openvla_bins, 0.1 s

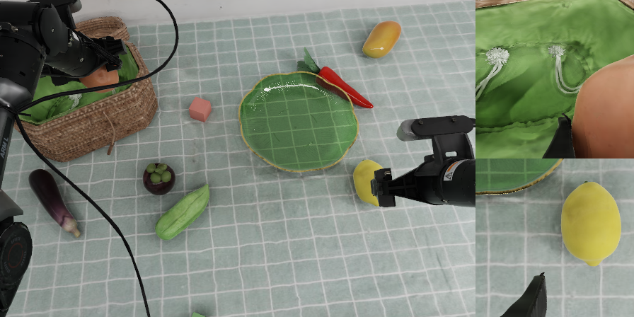R 270 39 587, -6 8 100, 99 -10 7, 99. L -247 -159 647, 0 -4 100, 96 -26 -1, 63. Camera 686, 0 -45 -89

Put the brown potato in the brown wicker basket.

127 129 138 124 128 127 255 119 127 130 128 125 119 102
